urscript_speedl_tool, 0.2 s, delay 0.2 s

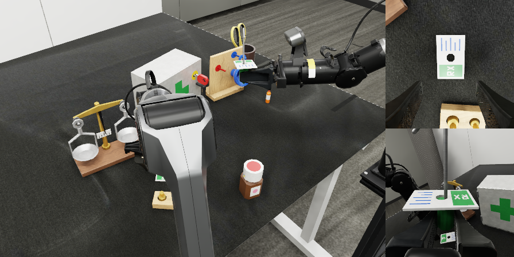R 120 415 700, -99 8 7, 8 26 96, 20. L -81 627 614, 0 98 18, 100 0 -2, 66. Camera 685, 0 64 77, 100 1 0

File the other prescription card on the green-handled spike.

speedl(in_tool([0.000, 0.000, 0.000, 0.00, 0.00, 0.00]), a=5) # right
rq_move(239) # right
speedl(in_tool([0.000, 0.000, 0.000, 0.00, 0.00, 0.00]), a=5) # left
rq_move(97) # left
